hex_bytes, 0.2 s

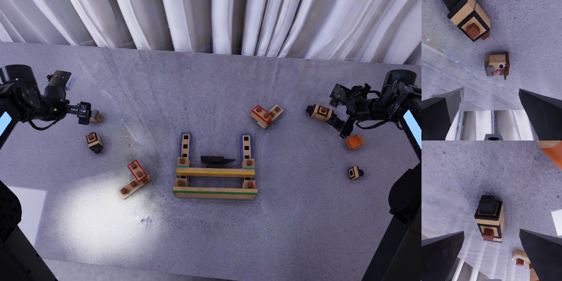R 372 655 396, -34 83 45, -53 22 -82, 66. L -403 606 380, 10 87 48, -98 0 20, 76. Camera 709, -2 91 42, 100 2 0

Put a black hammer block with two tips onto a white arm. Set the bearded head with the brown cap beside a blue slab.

8008008008008008003A07F88298427FB8017C3177
